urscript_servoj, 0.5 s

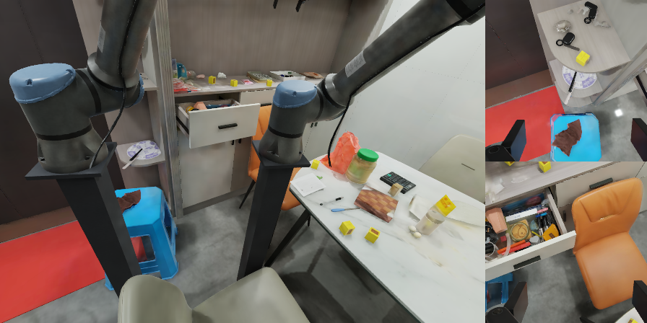R joints -73 -53 -113 -77 81 15, 368 -376 658, 48 -2 -88, -2 -100 1, 88. L joints -45 -54 -110 -84 69 39, 378 368 672, 50 0 -86, 2 -100 1, 87. Camera -565 -3 620, 79 -24 -57, -22 -97 11
servoj([-1.2772, -0.9260, -1.9695, -1.3397, 1.4190, 0.2612]) # right
rq_move(0) # right
servoj([-0.7784, -0.9364, -1.9166, -1.4671, 1.2113, 0.6877]) # left
rq_move(1) # left

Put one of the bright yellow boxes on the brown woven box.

servoj([-1.3508, -1.1215, -1.9409, -1.2222, 1.5046, 0.1279]) # right
rq_move(33) # right
